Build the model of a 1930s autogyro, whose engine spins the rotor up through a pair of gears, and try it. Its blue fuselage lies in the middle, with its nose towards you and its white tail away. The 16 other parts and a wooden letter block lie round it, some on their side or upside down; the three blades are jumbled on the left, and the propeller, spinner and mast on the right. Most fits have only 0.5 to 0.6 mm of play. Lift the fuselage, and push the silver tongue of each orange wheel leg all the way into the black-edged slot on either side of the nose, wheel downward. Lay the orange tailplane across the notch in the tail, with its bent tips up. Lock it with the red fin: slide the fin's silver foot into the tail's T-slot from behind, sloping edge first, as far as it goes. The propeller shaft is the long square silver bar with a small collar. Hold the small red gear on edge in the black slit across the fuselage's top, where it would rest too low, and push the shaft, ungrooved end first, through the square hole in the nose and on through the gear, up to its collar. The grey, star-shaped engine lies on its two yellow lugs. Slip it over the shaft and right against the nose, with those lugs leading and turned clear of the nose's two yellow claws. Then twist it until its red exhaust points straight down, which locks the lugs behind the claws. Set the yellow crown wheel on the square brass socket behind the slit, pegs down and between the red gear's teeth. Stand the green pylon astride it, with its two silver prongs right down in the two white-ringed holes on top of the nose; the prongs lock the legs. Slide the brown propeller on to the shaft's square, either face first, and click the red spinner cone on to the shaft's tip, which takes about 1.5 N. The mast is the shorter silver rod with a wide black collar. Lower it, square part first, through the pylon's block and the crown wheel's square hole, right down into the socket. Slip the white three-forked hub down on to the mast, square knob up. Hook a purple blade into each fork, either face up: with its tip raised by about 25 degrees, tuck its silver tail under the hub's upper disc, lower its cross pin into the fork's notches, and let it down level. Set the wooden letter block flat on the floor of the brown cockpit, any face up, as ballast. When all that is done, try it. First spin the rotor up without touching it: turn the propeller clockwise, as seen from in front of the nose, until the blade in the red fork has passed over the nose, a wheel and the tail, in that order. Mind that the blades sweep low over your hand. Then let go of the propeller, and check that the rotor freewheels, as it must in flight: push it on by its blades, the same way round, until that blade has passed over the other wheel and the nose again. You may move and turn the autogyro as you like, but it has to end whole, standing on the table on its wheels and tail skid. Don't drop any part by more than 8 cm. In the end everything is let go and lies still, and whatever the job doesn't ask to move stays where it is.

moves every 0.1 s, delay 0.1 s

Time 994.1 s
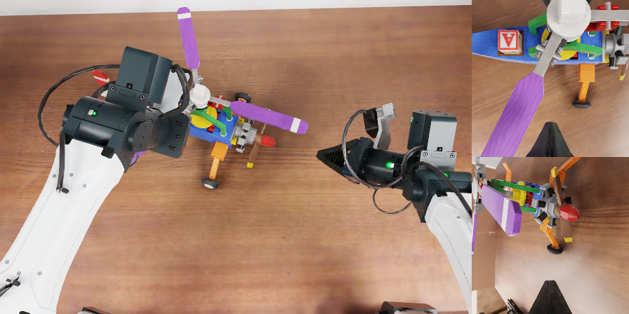C569 R538685322422550538554584501000 L472674329512590542596501471000

hold
hold
hold
hold
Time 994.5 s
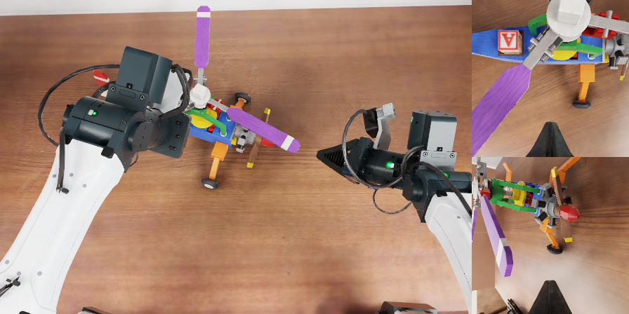C569 R538685322422550538554584501000 L472674329512590542596501471000

hold
hold
hold
hold
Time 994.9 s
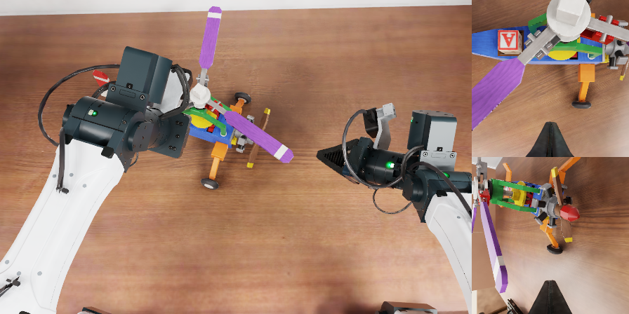C569 R538685322422550538554584501000 L472674329512590542596501471000

hold
hold
L492490509500497500500
L484479519500494500500
L480486528501492500500
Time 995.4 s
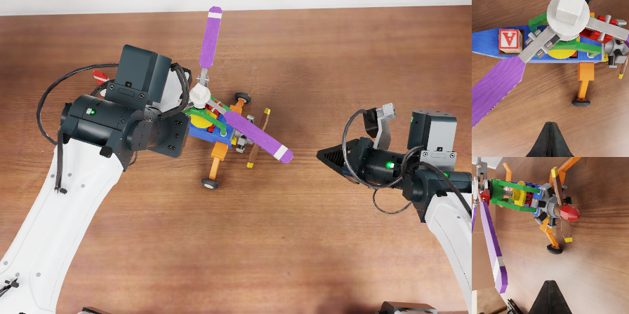C569 R538685322422550538554584501000 L471669330511590543596501472000

L478503528499491500500
L480516521496493501500
L484514518497494501500
L487512516499495500500
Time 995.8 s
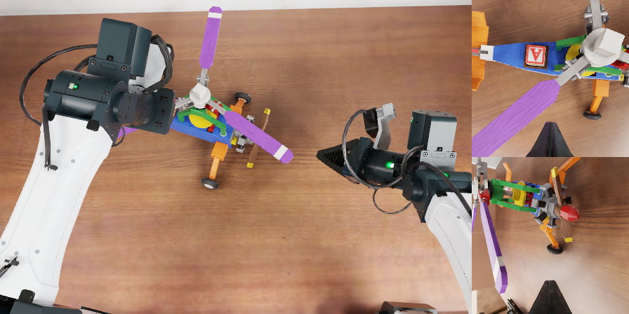C569 R538685322422550538554584501000 L466669336508590543598501480000

L490512513500496500500
L491514511499497500500
L492517509498497500500
L492520508497497501500
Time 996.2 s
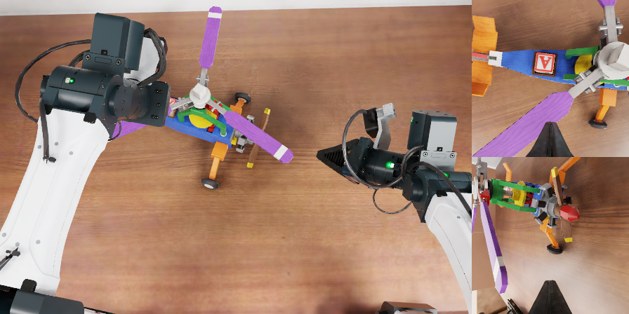C569 R538685322422550538554584501000 L464669340507589545598501482000

L491521507496497501500
L491523506496497501500
L492522504496497501500
L494520501495498501500
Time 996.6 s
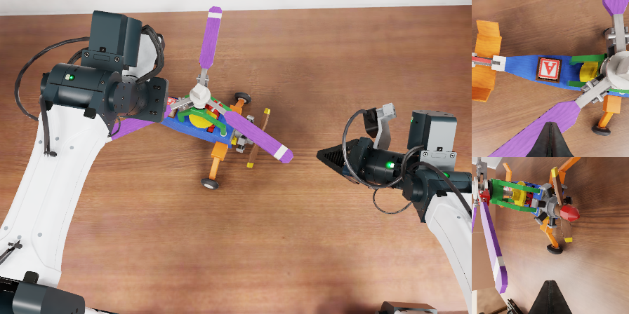C569 R538685322422550538554584501000 L463670342507588546599501484000

L494520500495498501500
L494520500495498501500
L494519500495498501500
L494519500495498501500
L495516500496498500500
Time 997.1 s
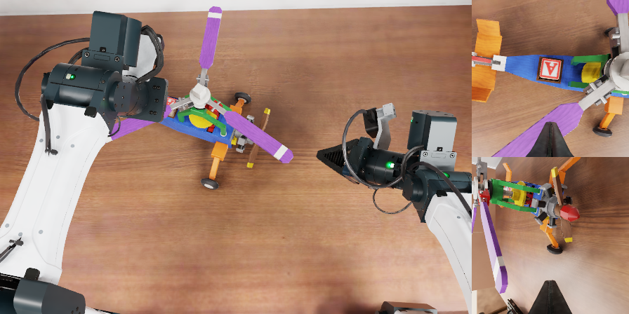C569 R538685322422550538554584501000 L462672342506589545599501484000

L497510500
L499503500
hold
hold
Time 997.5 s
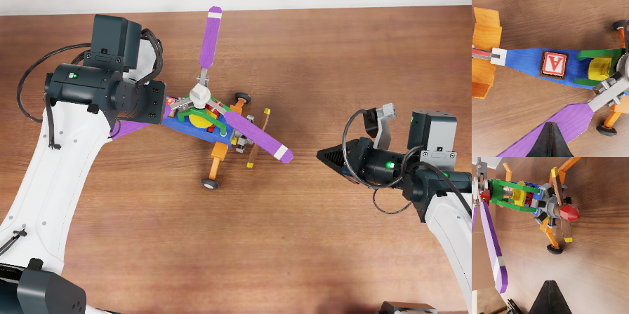C569 R538685322422550538554584501000 L461675342506590542599501486000

L498503512
L495506525500498500500
L496513523
L499513517
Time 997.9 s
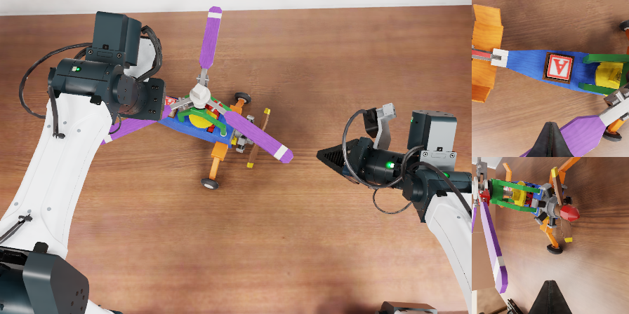C569 R538685322422550538554584501000 L460679345504591540599501488000

L501511503503500500500
L501518492
L503512480500502500500
L506499473502504500500
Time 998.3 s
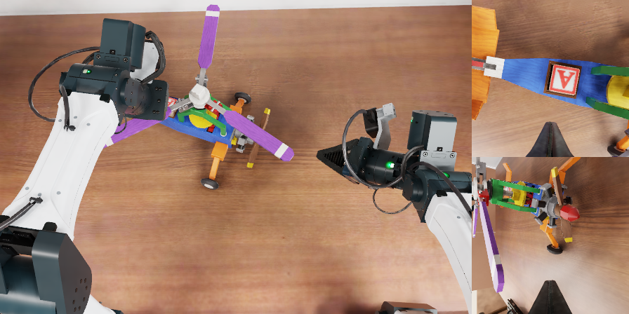C569 R538685322422550538554584501000 L460687347504591540599501488000

L512487469503506500500
L518483469505507499500
L522486472504508499500
L521490475503508500500
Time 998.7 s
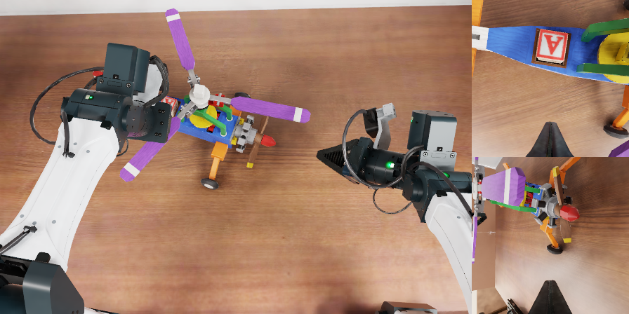C569 R538685322422550538554584501000 L462688338506592540599501484000

L519491482503508500500
L517491485503507500500
L516490487503507499500
L516489488503507499500
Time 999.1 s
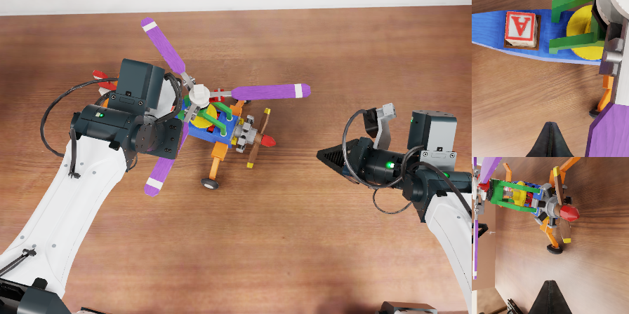C569 R538685322422550538554584501000 L468688332509592539597501477000

L514479490503506499500
L512471492503505500500
L508459495503503500500
L507446503506502498500
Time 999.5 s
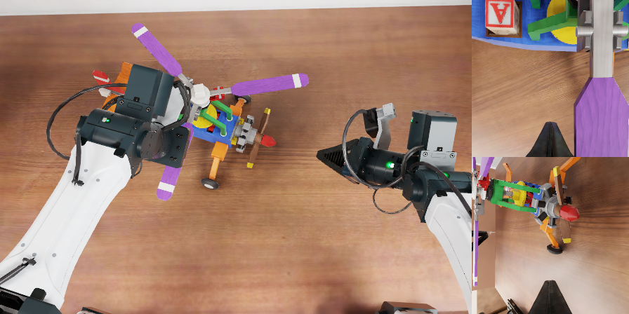C569 R538685322422550538554584501000 L471685327509593536596501473000

L506455505507502498500
L506471504506502498500
L504483501504502499500
L504484500504502499500
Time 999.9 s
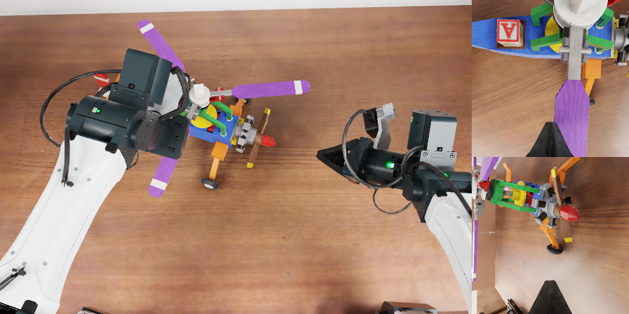C569 R538685322422550538554584501000 L471678329510592538596501473000

L504485500504502499500
L504485500504502499500
L504485500504502499500
L503488500503501499500
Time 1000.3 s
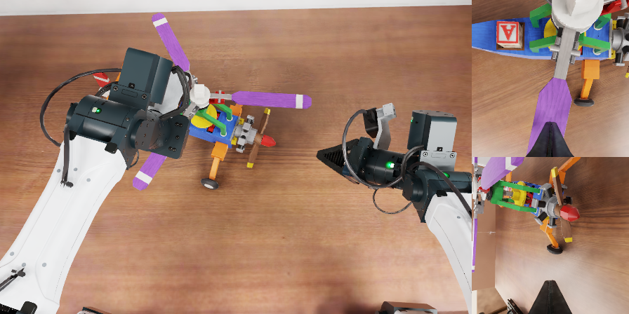C569 R538685322422550538554584501000 L472677329511591539596500472000

L501492500
L500498500
hold
hold
